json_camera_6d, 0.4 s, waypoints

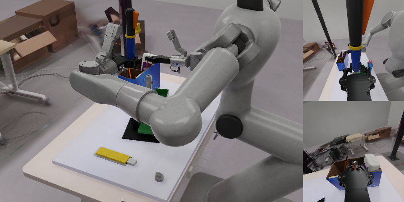R -17 -212 1678, -87 -14 47, 49 -30 82, 7. L -76 -156 1235, 44 -33 83, 89 25 -38, 29. Camera 935, 0 -84 -54
{"right": {"position": [-0.017, -0.212, 1.678], "rotation": [-0.028, -0.945, -0.325, 0.490, -0.296, 0.820], "gripper": 0.007}, "left": {"position": [-0.076, -0.156, 1.235], "rotation": [0.080, -0.911, -0.404, 0.892, 0.247, -0.379], "gripper": 0.029}}

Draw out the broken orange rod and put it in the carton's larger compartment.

{"right": {"position": [-0.016, -0.211, 1.678], "rotation": [-0.028, -0.946, -0.324, 0.492, -0.295, 0.819], "gripper": 0.026}, "left": {"position": [-0.075, -0.156, 1.235], "rotation": [0.077, -0.911, -0.406, 0.892, 0.244, -0.380], "gripper": 0.000}}
